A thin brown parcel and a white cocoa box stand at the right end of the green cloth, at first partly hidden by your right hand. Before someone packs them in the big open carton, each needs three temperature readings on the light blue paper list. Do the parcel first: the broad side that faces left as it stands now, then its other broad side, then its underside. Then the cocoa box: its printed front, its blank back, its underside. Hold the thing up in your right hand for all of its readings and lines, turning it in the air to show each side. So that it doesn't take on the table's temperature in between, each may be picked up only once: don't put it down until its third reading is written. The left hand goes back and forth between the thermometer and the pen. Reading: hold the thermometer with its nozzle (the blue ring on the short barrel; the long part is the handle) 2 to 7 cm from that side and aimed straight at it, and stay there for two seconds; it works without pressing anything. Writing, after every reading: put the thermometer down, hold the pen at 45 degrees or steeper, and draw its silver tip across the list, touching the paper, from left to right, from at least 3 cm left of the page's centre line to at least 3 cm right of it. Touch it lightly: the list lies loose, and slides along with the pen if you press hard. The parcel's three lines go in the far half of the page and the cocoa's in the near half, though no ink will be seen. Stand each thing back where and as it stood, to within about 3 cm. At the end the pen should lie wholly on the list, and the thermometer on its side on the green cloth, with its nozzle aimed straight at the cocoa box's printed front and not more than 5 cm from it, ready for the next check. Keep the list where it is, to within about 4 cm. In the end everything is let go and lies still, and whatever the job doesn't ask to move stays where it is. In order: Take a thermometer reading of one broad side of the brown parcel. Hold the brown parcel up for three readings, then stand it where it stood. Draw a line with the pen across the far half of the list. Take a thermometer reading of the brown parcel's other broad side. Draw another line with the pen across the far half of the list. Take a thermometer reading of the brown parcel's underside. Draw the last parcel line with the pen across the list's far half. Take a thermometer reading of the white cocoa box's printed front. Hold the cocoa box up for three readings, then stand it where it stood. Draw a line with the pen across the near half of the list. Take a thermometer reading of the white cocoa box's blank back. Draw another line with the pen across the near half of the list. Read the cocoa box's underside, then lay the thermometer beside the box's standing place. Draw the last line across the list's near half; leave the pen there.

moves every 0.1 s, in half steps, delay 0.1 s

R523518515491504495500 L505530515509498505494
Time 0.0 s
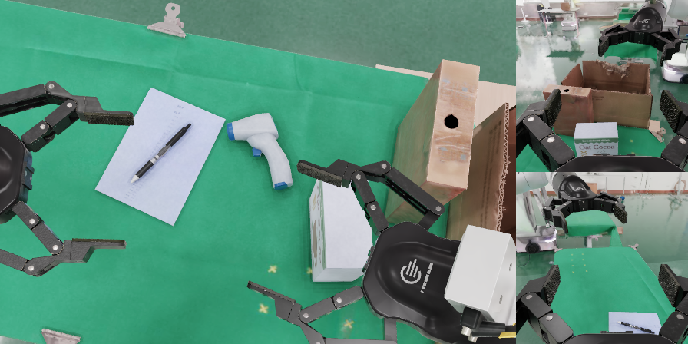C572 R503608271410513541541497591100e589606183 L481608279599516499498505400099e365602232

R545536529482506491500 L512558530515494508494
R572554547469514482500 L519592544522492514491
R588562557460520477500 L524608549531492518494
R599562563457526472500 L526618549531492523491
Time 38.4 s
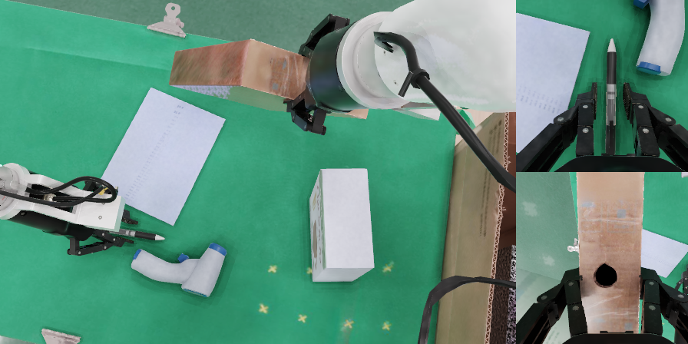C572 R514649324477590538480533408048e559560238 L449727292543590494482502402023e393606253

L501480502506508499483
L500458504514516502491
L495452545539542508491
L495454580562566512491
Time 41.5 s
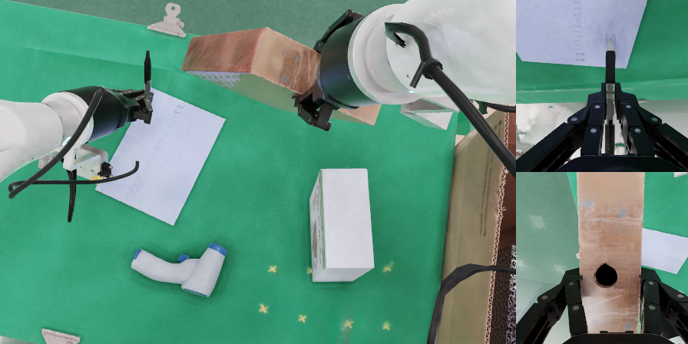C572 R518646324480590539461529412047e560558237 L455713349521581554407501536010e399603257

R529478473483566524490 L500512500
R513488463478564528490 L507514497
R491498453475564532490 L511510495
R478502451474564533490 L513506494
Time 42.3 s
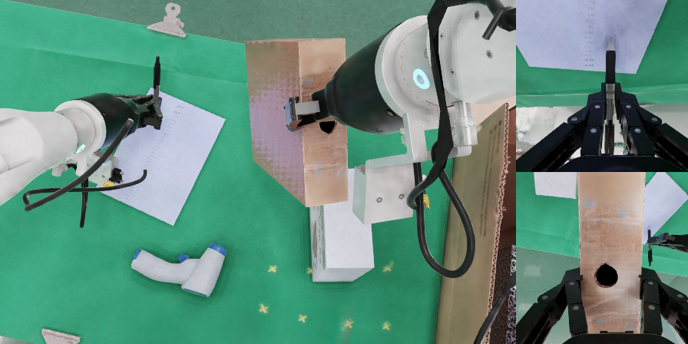C572 R518644308475593526403478487047e560553237 L459715348521581555406500535010e402605257

R453524432459558525490e480496510 L541506475
R456520437459560520490 L540506478
R455522440458558518490 L540506478
R458528436455558517490 L544506476
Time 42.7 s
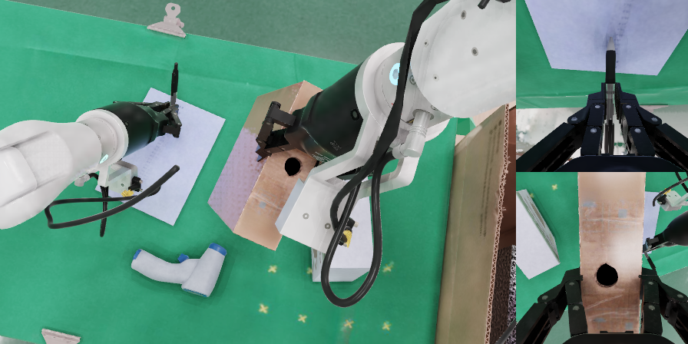C572 R509648295467594512415465539047e557554238 L467715344521581555407500535010e406607257

R463526438454560516490 L541506475
R466524439453560514490 L538506477
R473524444452560512490e488518508 L531506481
R477522449452560510490e494520505 L527506482
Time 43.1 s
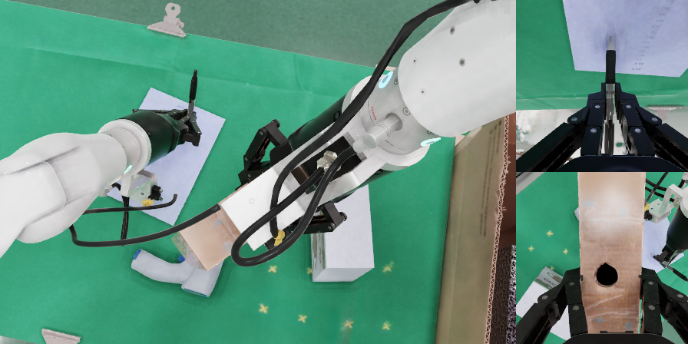C572 R502652284459591498447478582047e555559240 L474715341521581555407500536010e410608257

R485518456453560508490 L515486486496496495491
R490516456455560508490 L505466488491490491491
R499516461455562508490e531528490 L476466474476464474491
R508514467455562508490 L455482449459438458491
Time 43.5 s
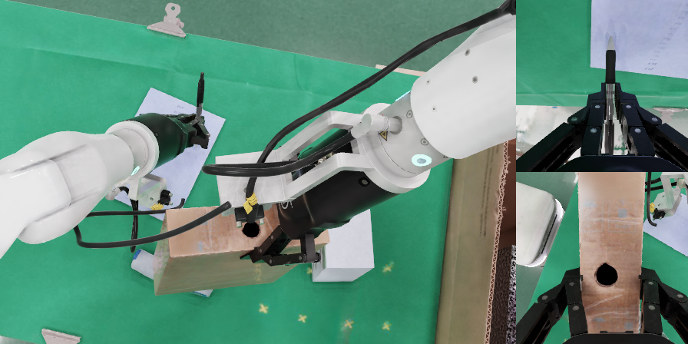C572 R500655276451586490491507599047e556563240 L477711337523583551405509529010e409607257

R517510476455562508490 L437504426450428457491
R522506476456562510490 L433512417449428460491
R532506484459564511490 L433518408448428465491
R539504490459564511490 L429524408448426470491
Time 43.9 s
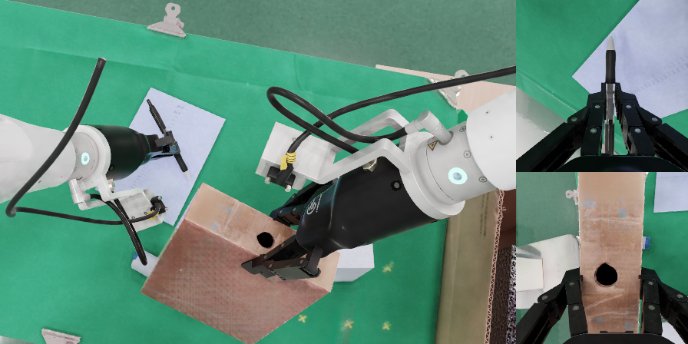C572 R503657272441580489535538586047e564568236 L465712322527590534412538471010e396606254

R551500495460566513490 L433526408448426474491
R555496500463568516490e572518438 L433530408447426477491
R567496505467568518490 L437534415445424482491
R573494509470566521490 L439536421444424485491
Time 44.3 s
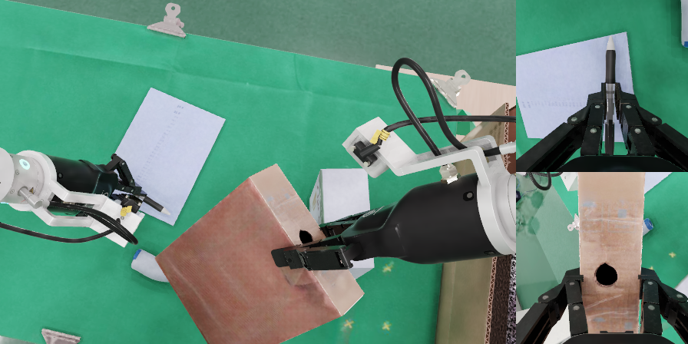C572 R513657273431572500564561546046e576573226 L452718303532594514451528418010e386607249

R545498500482538513490 L469520455469458491491
R511496495495510504490 L490506485490488498491
R488492495 L504498500
R494494496e496500506
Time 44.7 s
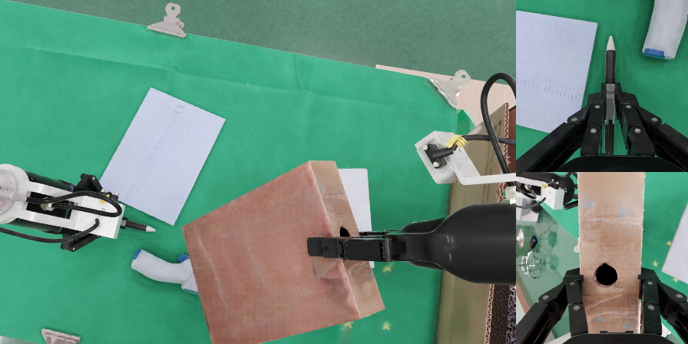C572 R521657274428568510568569524046e584575218 L446721295534594504475513404010e385607247

R496496495e495502507
R496496495
R496494495e495502507
R494494496
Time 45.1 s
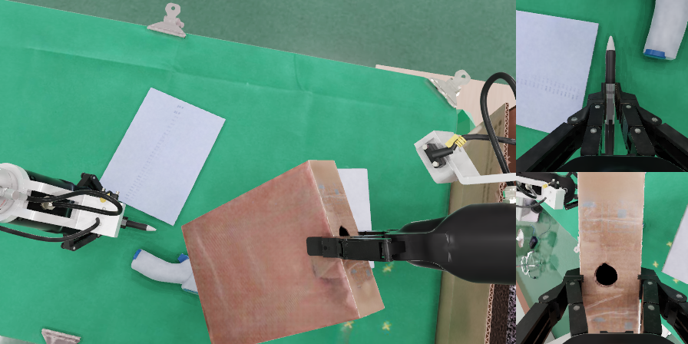C572 R521656274428568510568569524046e584574217 L446721295534594504476513404010e385607247

R493496495e495502507
R495496494
R495496494e495504507
R496496495e495504507
R496496495e495504507
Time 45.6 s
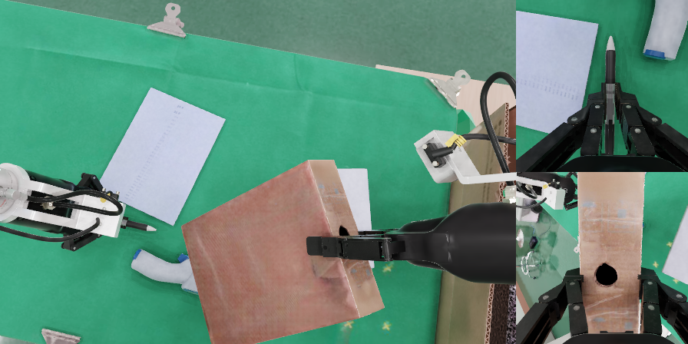C572 R521656274428568510568569524046e584574217 L446721295534594504476513404010e385607247

R495496494
R492498493
R494498492
R494498492
R495498494e495504507
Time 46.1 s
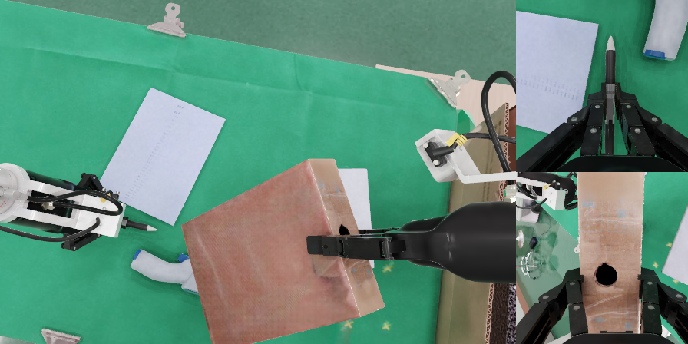C572 R521656274428568510568569524046e584574217 L446721295534594504476513404010e385607247

R495498494e495504507
R495498494
R495498494e495504507
R495498494
R494498492
R494498492
R494498492e495504507
R495498494
R495498494e495504507
R510494497493512508490 L493516490488482497491
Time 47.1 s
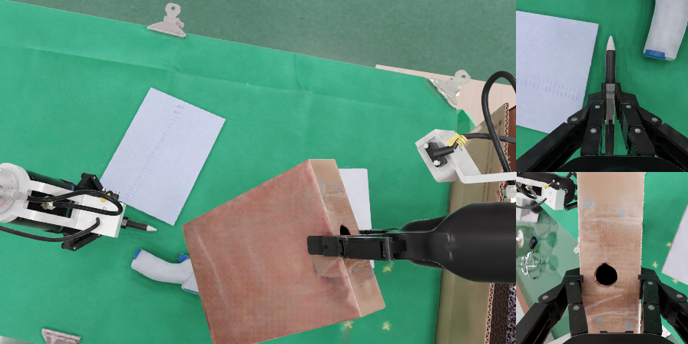C572 R521656275428568510568569524046e584574217 L446721295534594504476513404010e385608247

R526492503488524512490 L486530480474464497491
R522496500491518509490 L490530485481476498491
R504498494497506504490 L505520496495494498491
R489494492 L504508500500498500517
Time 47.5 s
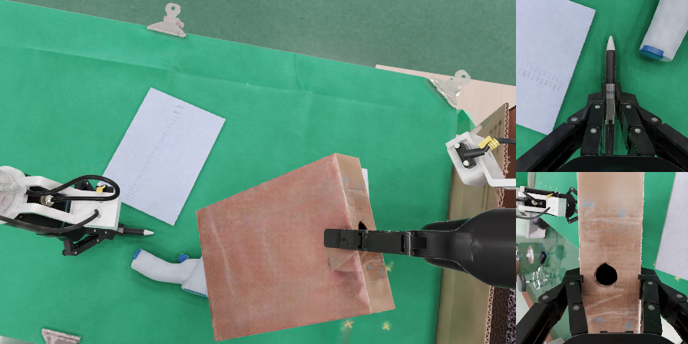C572 R525656276426566515568572513046e586576215 L444726292535594498491502400010e388609248

R494494496 L500504500500500500517
R496494497e496500506 L497502499500500500514
R496496495
R494496496
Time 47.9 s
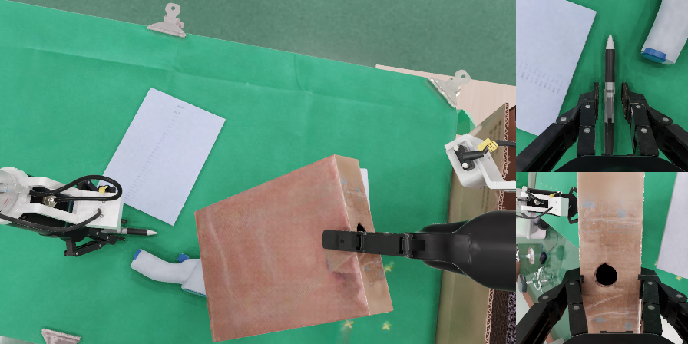C572 R525656275426566515568573513046e587575214 L445727292535594498491502400025e389609248

R494496496 L496502502
R493496495 L496502502
R493496495 L488474499500502500500
R493496495 L482448500
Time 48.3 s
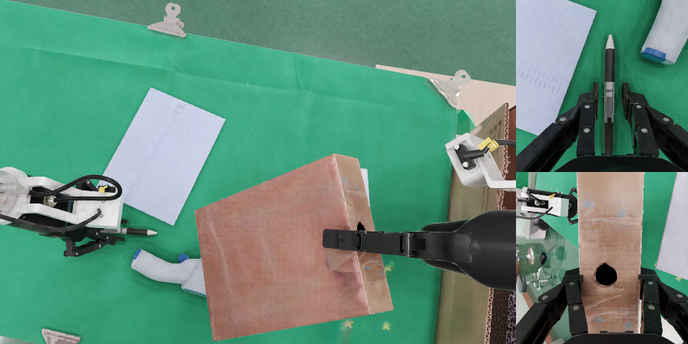C572 R525656276426566516568572513047e586575214 L444726292535593498491501400026e388609248

R493496495 L505430473504516500515
R493496495 L535428439508530498515
R496498495 L562458421507536497523
R497498495 L564494422507534497516
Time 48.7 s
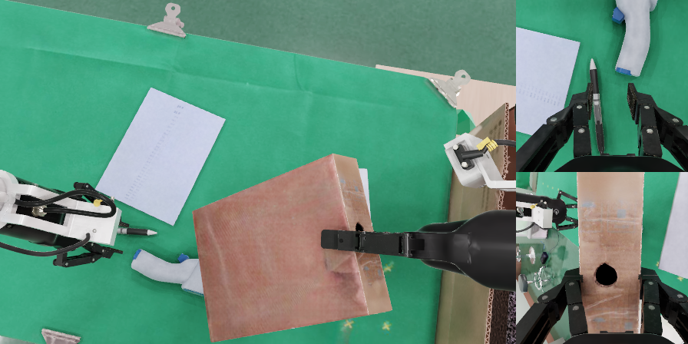C572 R525655275426565515567573513047e586575214 L450713285537593497478505403041e382605247

R498500496 L551518449504522498512
Re495496507 L533530477502512499505
L512522497
R502496504 L503510496
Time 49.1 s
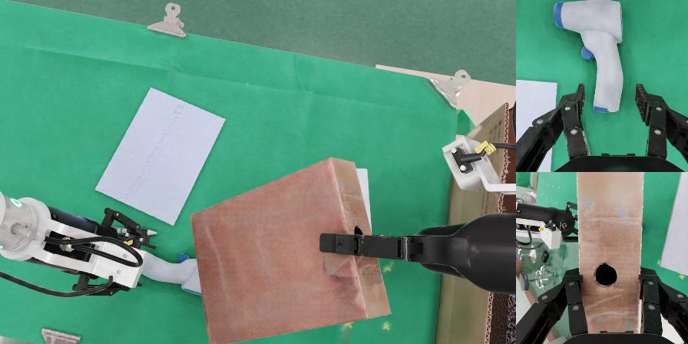C572 R524656274426565515567573513047e586575214 L458715276537593494464508407055e383608246

R500496504
hold
hold
hold
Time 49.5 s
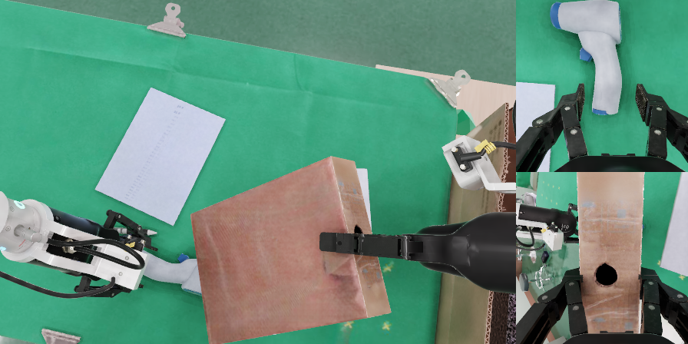C572 R524656275426565515567573513047e586575214 L458716276537593494464508407055e384608246

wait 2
L508518498
L515536499
L520544495
L521546497
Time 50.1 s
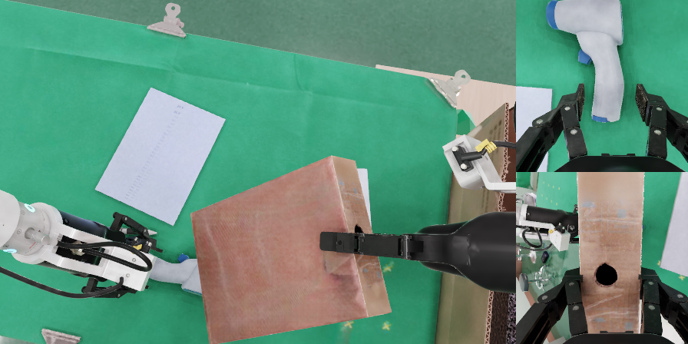C572 R524655275426565515567573513047e586574214 L460721276537593494464508407055e386610245

L514530497
L508514498
L504502503500498500482
L500498500500498500482
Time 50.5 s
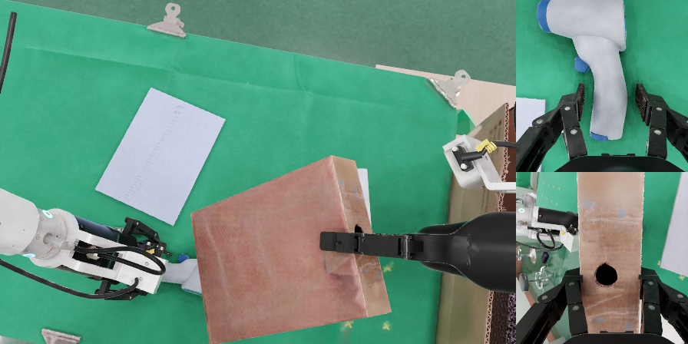C572 R524655275426565515567573513047e586574214 L463726276537593494464508407053e389613245

L500496500500500500460
L498498501500500500460
L498500501500500500464
L498498501500500500464
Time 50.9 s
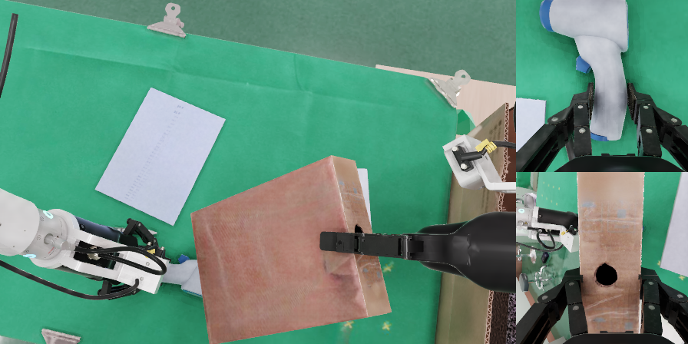C572 R524655275426565515567573513047e586574214 L463726276537593494464508407036e389613245

L498498501500500500464
L498488501
L498476501
L498464505507516492490
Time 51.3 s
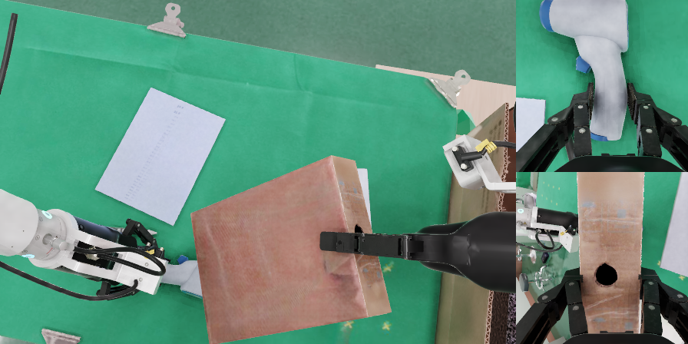C572 R524655275426565515567573513047e586574214 L463725275537593494464508407036e388612245

L499458507516532483490
L495464513521538479490
L496472515524542475490
L495478518527540473490
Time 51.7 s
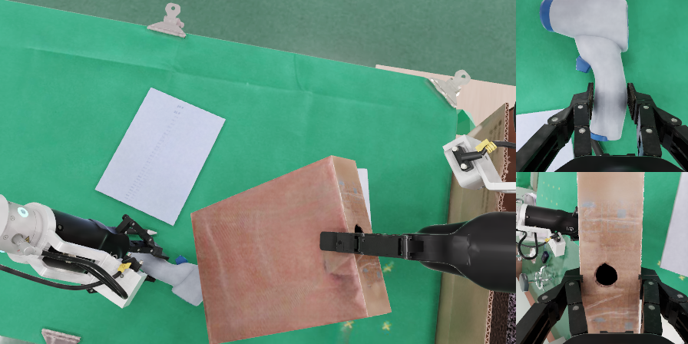C572 R524655275426565515567573513047e586574214 L463718277547588495442526423036e383610243

L495478518529540473490
L495478518529538473490
L497476521530536474490
L500476518527530478490
